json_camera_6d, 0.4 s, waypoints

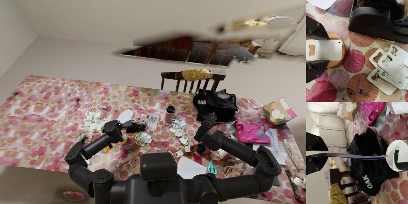R 415 94 1170, 54 -25 80, -77 -54 34, 10. L -252 287 1353, 9 53 84, 35 78 -53, 42. Camera 1333, 3 -57 -82
{"right": {"position": [0.415, 0.094, 1.170], "rotation": [-0.345, 0.803, 0.486, -0.769, -0.539, 0.345], "gripper": 0.010}, "left": {"position": [-0.252, 0.287, 1.353], "rotation": [0.934, -0.340, 0.112, 0.346, 0.776, -0.527], "gripper": 0.042}}

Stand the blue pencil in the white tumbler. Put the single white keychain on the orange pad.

{"right": {"position": [0.414, 0.114, 1.187], "rotation": [-0.344, 0.802, 0.489, -0.768, -0.540, 0.346], "gripper": 0.000}, "left": {"position": [-0.254, 0.291, 1.361], "rotation": [0.933, -0.343, 0.113, 0.349, 0.777, -0.524], "gripper": 0.029}}
